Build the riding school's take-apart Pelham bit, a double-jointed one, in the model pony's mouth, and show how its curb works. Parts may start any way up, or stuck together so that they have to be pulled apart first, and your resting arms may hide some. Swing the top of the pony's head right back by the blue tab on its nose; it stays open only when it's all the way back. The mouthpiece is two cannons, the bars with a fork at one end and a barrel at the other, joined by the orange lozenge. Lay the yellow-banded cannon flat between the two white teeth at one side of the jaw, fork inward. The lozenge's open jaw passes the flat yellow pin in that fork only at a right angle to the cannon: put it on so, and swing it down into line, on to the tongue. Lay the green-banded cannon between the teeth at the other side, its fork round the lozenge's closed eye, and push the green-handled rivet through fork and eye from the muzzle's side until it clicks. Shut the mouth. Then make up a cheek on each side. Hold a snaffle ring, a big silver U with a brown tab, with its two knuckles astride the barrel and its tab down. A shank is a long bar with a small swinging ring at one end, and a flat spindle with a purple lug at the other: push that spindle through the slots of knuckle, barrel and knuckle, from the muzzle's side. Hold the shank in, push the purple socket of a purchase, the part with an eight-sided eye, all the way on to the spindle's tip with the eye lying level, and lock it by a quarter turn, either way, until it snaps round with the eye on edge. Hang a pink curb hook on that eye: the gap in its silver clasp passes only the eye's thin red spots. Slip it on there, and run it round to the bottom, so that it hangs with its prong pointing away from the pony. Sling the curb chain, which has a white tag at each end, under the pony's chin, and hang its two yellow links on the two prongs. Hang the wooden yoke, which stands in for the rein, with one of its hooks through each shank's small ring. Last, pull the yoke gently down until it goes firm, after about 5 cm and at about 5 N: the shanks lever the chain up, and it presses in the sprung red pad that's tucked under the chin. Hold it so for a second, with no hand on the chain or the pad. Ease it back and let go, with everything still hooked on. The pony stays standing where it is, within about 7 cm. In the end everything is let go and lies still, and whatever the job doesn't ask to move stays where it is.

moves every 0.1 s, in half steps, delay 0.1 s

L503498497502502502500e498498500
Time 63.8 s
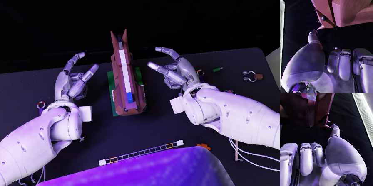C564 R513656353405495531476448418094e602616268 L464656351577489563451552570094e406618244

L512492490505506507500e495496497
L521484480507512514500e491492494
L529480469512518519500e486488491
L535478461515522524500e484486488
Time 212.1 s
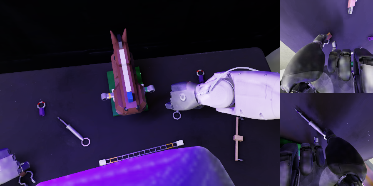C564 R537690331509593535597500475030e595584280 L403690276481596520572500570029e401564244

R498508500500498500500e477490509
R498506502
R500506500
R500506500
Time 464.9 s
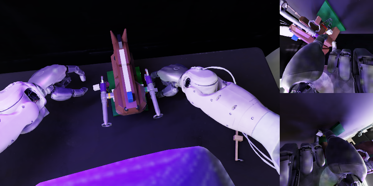C564 R517695348461592494516500401026e592625269 L457664337562577514477500597025e395598240

R498506500
R498504500500498502494
R498504500500498502494
R498502498500500500494
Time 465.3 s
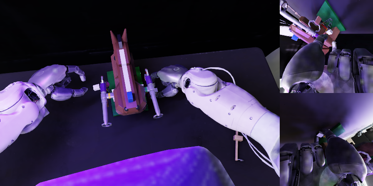C564 R517696348460591493517500401024e591626270 L457664337562577514477500597025e395598240

R498502498
hold
hold
hold
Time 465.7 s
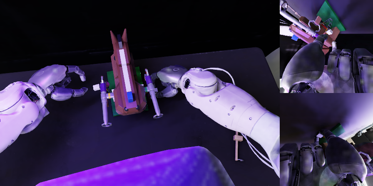C564 R516697348460591493517500401019e591626269 L457664337562577514477500597025e395598240

hold
R500500500500500500489
R500500500500500500489
R500500500500500500495
R500500500500500500495
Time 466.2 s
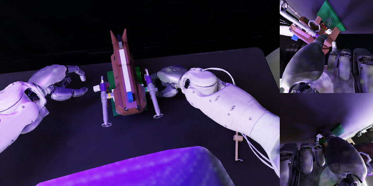C564 R516697348460591493517500401014e591626269 L457664337562577514477500597025e395598240

R500500500500500500495
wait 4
R510476502501502494490
R520452504503502488490
R521444505503502486490
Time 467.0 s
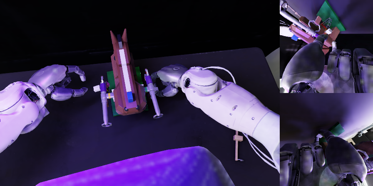C564 R517693348463593494516500401014e593624270 L457664337562577514477500597025e395598240

R518442504503502486490
R513442505503500486490
R510442502503500486490
R506450501502500490490
